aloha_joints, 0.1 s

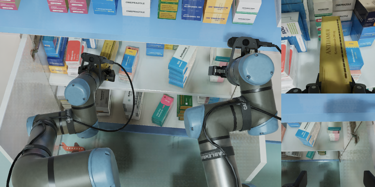R joints -74 -53 -111 -78 83 15, 372 -292 791, 50 0 -87, -1 -100 0, 87. L joints -75 -81 -145 0 73 17, 497 140 561, 74 -12 -66, -17 -99 0, 38. Camera -280 -70 1839, 47 4 -88, 9 -100 0
[-1.303, -1.407, -2.528, -0.004, 1.272, 0.300, 0.44, -1.285, -0.933, -1.939, -1.356, 1.447, 0.258, 1.00]

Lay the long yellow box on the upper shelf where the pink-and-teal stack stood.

[-1.235, -1.603, -2.529, 0.173, 1.221, 0.357, 0.00, -1.285, -0.933, -1.939, -1.356, 1.447, 0.258, 1.00]
